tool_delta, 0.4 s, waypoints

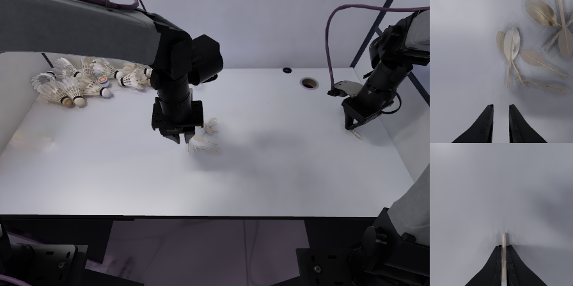R 354 481 389, -1 100 -1, 87 1 50, 4. L -80 439 317, -1 100 -1, 100 1 8, 15. Camera 495, -1 82 57, 100 1 0

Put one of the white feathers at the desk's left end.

R500500487499499500510 L498507540500500503504
